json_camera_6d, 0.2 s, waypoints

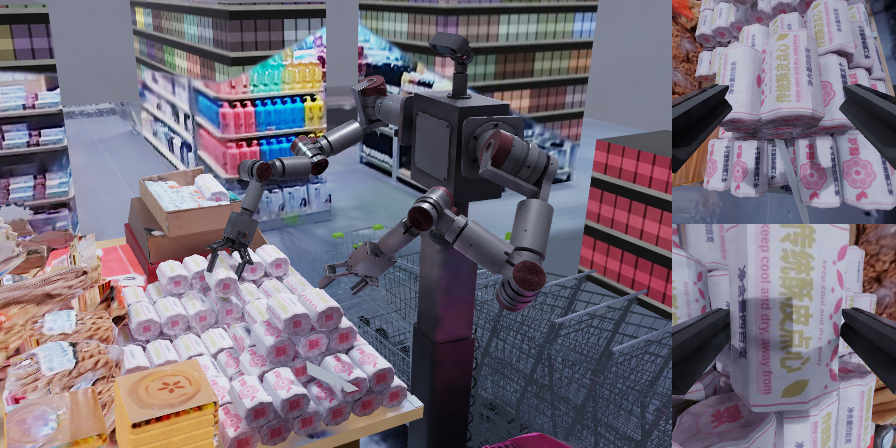R -344 162 1965, -34 93 -14, -77 -36 -53, 79. L 0 164 1632, -53 51 68, 84 21 50, 82. Camera 1020, 0 -94 -34
{"right": {"position": [-0.344, 0.162, 1.965], "rotation": [0.546, 0.071, -0.835, -0.766, -0.360, -0.532], "gripper": 0.079}, "left": {"position": [0.000, 0.164, 1.632], "rotation": [-0.116, -0.835, 0.539, 0.840, 0.206, 0.501], "gripper": 0.082}}

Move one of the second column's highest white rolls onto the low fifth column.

{"right": {"position": [-0.343, 0.179, 1.972], "rotation": [0.547, 0.063, -0.835, -0.768, -0.358, -0.531], "gripper": 0.038}, "left": {"position": [-0.007, 0.185, 1.647], "rotation": [-0.120, -0.834, 0.539, 0.842, 0.202, 0.500], "gripper": 0.082}}
